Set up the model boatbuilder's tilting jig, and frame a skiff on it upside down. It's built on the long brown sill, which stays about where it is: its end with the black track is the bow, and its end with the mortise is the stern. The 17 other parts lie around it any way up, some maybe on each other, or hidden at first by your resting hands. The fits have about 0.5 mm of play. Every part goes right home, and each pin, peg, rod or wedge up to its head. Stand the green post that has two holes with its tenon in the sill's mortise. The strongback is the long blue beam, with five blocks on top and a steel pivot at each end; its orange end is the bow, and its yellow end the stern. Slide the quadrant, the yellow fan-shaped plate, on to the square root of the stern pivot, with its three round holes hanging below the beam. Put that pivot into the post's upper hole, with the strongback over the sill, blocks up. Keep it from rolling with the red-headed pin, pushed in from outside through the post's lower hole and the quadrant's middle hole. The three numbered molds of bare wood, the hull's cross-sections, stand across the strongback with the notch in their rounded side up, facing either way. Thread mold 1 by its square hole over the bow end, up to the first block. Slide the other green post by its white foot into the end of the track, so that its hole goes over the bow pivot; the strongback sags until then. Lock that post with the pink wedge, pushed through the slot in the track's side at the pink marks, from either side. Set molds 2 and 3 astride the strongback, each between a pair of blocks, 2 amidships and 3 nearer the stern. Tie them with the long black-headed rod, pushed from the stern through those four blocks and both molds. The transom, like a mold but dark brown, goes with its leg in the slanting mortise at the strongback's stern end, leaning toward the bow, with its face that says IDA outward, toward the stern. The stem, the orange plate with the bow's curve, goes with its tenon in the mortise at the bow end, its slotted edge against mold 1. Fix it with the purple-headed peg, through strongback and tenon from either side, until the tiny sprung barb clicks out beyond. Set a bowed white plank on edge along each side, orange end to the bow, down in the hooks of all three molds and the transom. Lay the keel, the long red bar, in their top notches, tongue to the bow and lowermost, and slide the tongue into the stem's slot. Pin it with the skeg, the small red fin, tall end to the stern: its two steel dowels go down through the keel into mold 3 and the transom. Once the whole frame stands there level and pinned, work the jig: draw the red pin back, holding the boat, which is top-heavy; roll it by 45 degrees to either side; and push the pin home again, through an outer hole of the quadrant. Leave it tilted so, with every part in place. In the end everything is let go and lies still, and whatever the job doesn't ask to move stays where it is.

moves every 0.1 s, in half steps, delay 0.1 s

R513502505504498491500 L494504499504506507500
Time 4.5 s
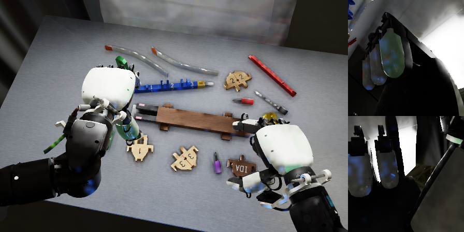C566 R533644290419554525483519403096 L476642316547587518496482598094

R527504511509494482500 L487506498509512515500
R545504520514490469500 L477512498513518524500
R558506525516490460500 L471514498516524529500
R574506532521486451500 L463518497520532541500
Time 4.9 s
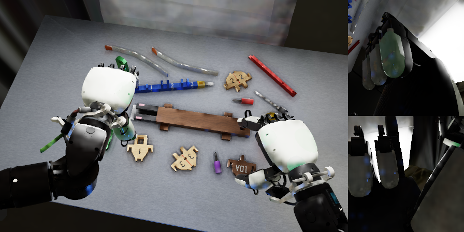C566 R539644294429565526494531405096 L473644317536591523510472595094

R583506536523484444500 L453520497522536549500
R594506540526482438500 L446522497521536553500
R594504542526482438500 L442520497519538555500
R596504542526482436500 L443518499518538558500
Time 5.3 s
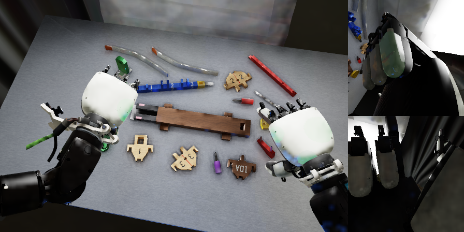C566 R555644301456584532522545413096 L465646317511594532546466582094

R594504540526482436500 L439518500518538560500
R589502539524482438500 L439516502516540558500
R587502538523482440500 L437514502514540558500
R578502531520482447500 L435508503512540559500
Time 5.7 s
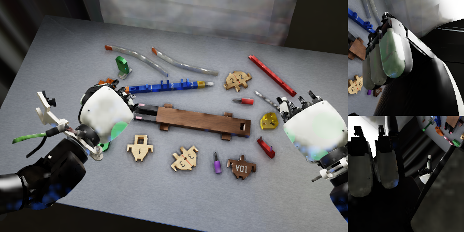C566 R573644309489589545553543427096 L456649317486588545578482560094

R571502529517486454500 L438506504512540559500
R558502523514488460500 L438504504511540557500
R549504519510490467500 L440504504509538555500
R538504515507492474500 L446502507508534549500
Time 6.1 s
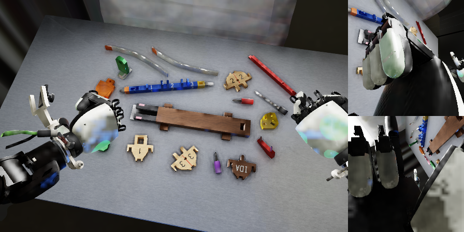C566 R585643314511583555571532438096 L445651318469573560594515531094

R531502512506494480500 L455500507506530542500
R518502507504496489500 L462500506505526536500
R509504502 L466498503502522530500
L474498501501516524500
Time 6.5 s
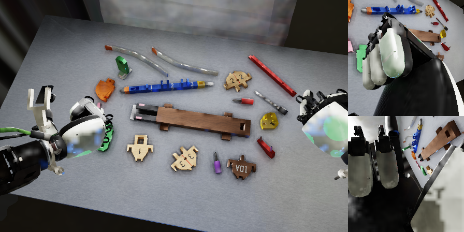C566 R588643315514581557575529440096 L439651318465564568592536514094

L476498505502512520500
L486498503502506510500
L492498502
hold
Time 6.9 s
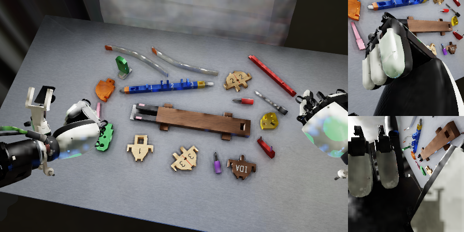C566 R588644315515581557575529440096 L437651318464561570590542510094

hold
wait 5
L509512492495504495494
L515524485487508488494
L524540475482512481484
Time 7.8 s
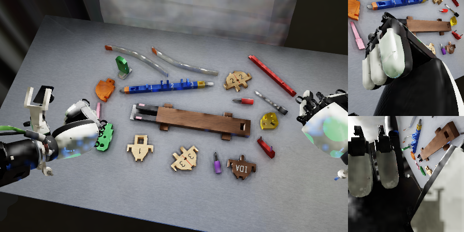C566 R588644315515581557575529440096 L437652317467565569592539508092

L531552469479516476486
L537566460473520469475
L538574456471522465481
L534578458473520465483
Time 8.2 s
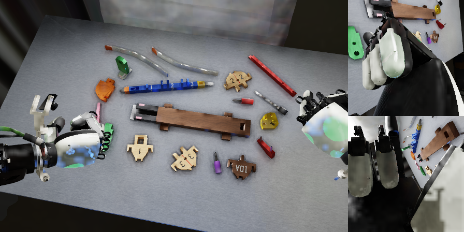C566 R588644315515581557575529440096 L444662311490580559598519491065

L529578464475518466491
L521576482483512475495
L515570495491508484500
L509558502495502493500
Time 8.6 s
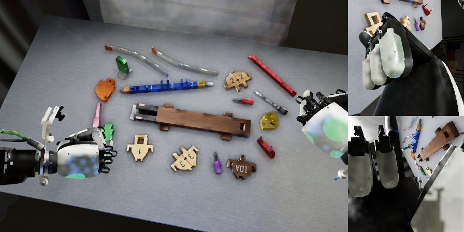C566 R588644315515581557575529440096 L447675307508586550598501481057

L507546505
L507526503
L504512501
L504504499
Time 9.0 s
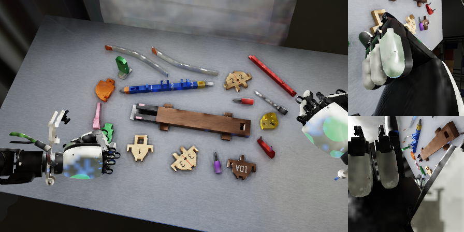C566 R588644315515581557575529440096 L448681308510587549598500481057

hold
hold
hold
hold
hold
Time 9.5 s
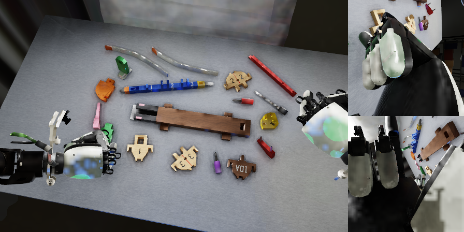C566 R588644315515581557575529440096 L449681308510587549598500481057

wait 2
L501512504
L501524506502502502500
L501528504
L502526502
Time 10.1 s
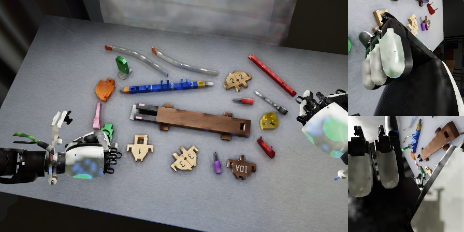C566 R588644315515581557575529440096 L449685309510587549598500480057

L503518504
L501514504
L500510502
L500512498
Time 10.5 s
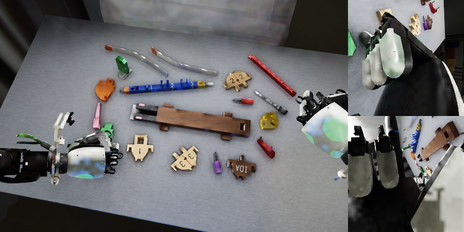C566 R588644315515581557575529440096 L449686310511586550598500479057

L500512498
L499512496
L499512496
L499512496
L499512496
L499512496
L499512496
L499512496
L499512496
L499512496
L499512496
L499512496
L499512496
L501506496
L501502494496498501500
L501502496496498501460
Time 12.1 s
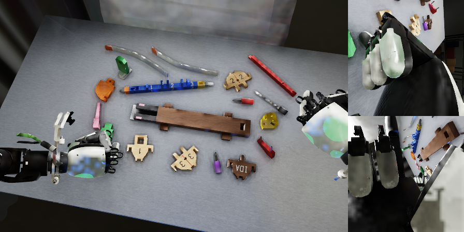C566 R588644315515581557575529440096 L449686310511586550598500479057

L499504496498500500460
L501502496500500500460
L501500496500500498471
L502500498498500498471
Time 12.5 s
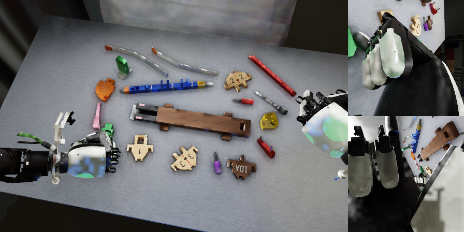C566 R588644315515581557575529440096 L449686309510587549598500480032

L500502498498500500471
L500498498
L497494496
L498486498
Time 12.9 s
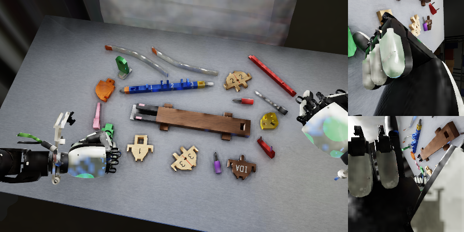C566 R588644315515581557575529440096 L449686309511587549598499480032

L498480498
L498472500
L496468501
L496472501
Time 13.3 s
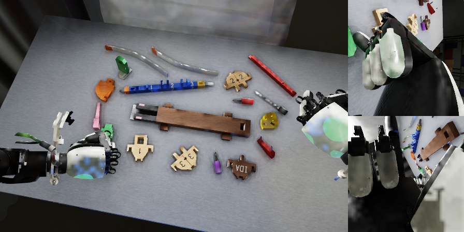C566 R588644315515581557575529440096 L449682308510587548598499480032

L496478501
L498488500
L498494502
L498496502
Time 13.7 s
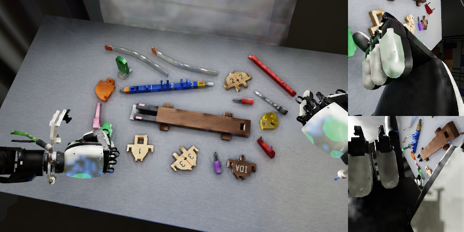C566 R588644315515581557575529440096 L449680308510587548598500480032

L498496502
L498496502
hold
hold
hold
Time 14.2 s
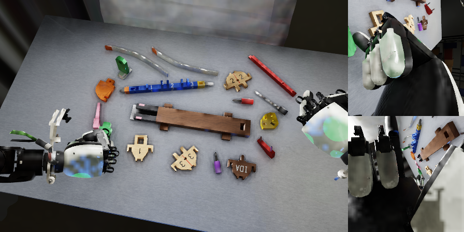C566 R588644315515581557575529440096 L449680308510587548598500480032

hold
L517496503497494495490
L536492507492488489490
L565486509485480478490
L582482510480474473490
L604476512473468467490
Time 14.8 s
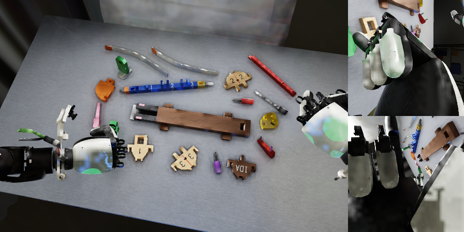C566 R588644315515581557575529440096 L461677310516591538599484497032

L621472512470464461490
L633466514465462458490
L641468510460464455490
L643466510458466455490
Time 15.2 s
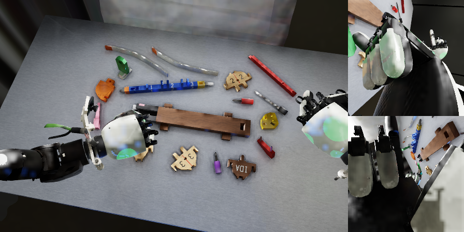C566 R588644315515581557575529440096 L484671315533592523587461531032

L642468508454468456490
L642468508453470458490
L640466509453472458490
L636468505451476461490
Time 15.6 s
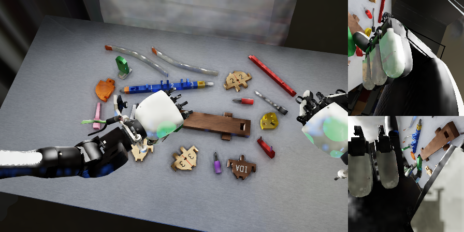C566 R588644315515581557575529440096 L505666318552585507565455560032

L631470504452478463490
L624474506453476467490
L619474505451476467490
L613480502451478469490
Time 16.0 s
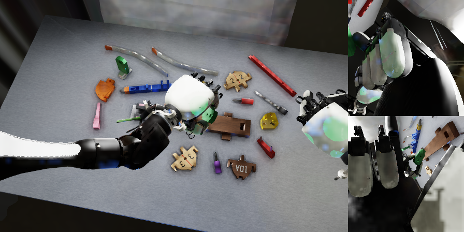C566 R588644315515581557575529440096 L528661321573568492538470587032

L603486504454478473490
L584498502457478478490
L571504500462480481490
L553514500469484488490
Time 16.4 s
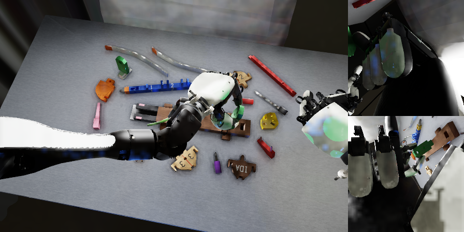C566 R588644315515581557575529440096 L542662322583554486521493598032

L539522500476486493490
L524526497487494495490
L513530495
L505522497
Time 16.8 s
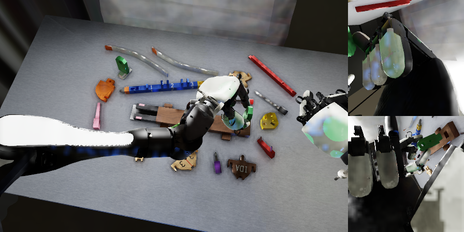C566 R588644315515581557575529440096 L545667323586550486516500599032

L503512495
L505500497
L505498497
L505498497
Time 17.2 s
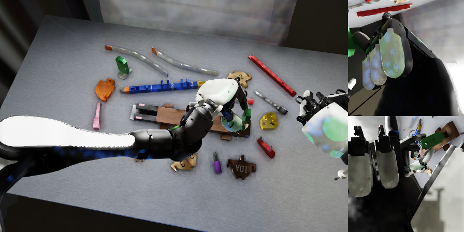C566 R588644315515581557575529440096 L545668322585550486516501599032

L505498497
L504498497
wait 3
L504500497
L505502497502498500490
L504504497
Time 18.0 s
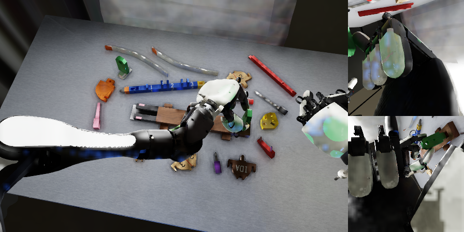C566 R588644315515581557575529440096 L546667322586550486516500599032

L501504496
L498504498
L498504498
L498504498
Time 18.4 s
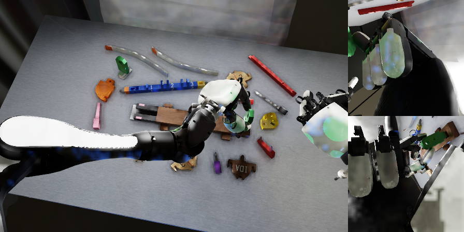C566 R588644315515581557575529440096 L546667322586550486516500599032

L498504498
L498504498
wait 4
L498502502
L496504503500498500490
L498506500
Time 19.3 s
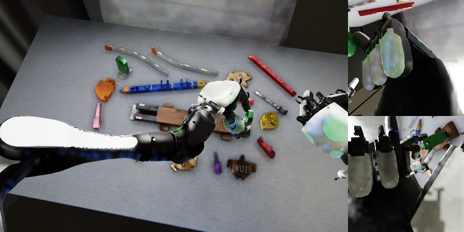C566 R588644315515581557575529440096 L546668322586550487515500599032

L500506500
L502504500
L502504500
L502506502
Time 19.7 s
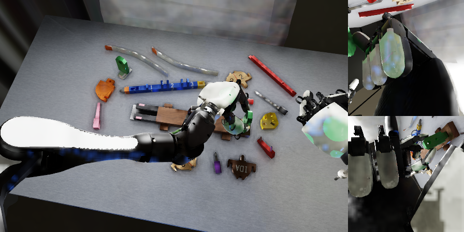C566 R588644315515581557575529440096 L546669321586550487515500599032

L500508502
L500510500
L500512500
L502508500
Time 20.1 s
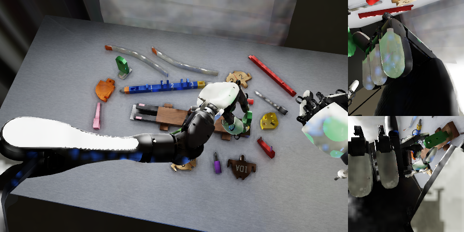C566 R588644315515581557575529440096 L546670322586550487515500599032

L502504500
L502504500
L502504500
L502504500
L502504500
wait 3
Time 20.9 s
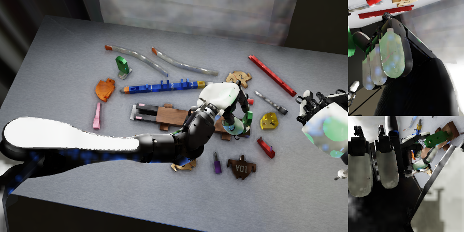C566 R588644315515581557575529440096 L546670322586550487515499599032

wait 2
L498506500
L498508500
L496512501
L498514500500498502490
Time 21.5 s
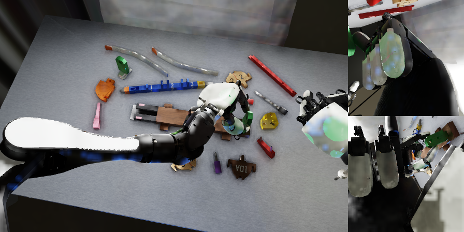C566 R588644315515581557575529440096 L546671322586549487515499599032

L498516500
L496520501500496502490
L494518499
L491518498
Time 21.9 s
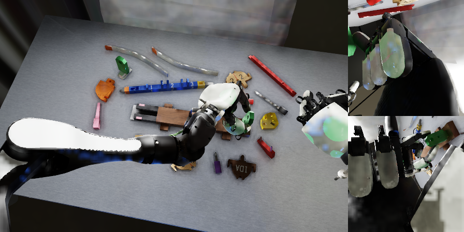C566 R588644315515581557575529440096 L547671322587548489514498599032

L489518498
L489518498
L489518498
L491516498
L491518498
L489518498
L489518498
L489518498
L489518498
L489518498
L489518498
L489518498
L489518498
L489518498
L489518498
L489518498
L490512500
L488506502
L488502500501498504490
L488500500
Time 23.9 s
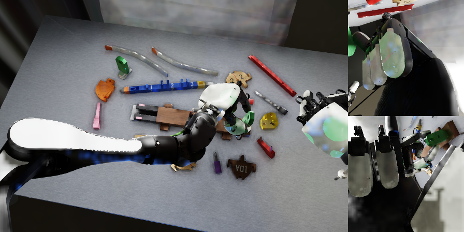C566 R588644315515581557575529440096 L547671322587549489514498599032

L492496500501498504490
L492492500
L496498499
L497504496
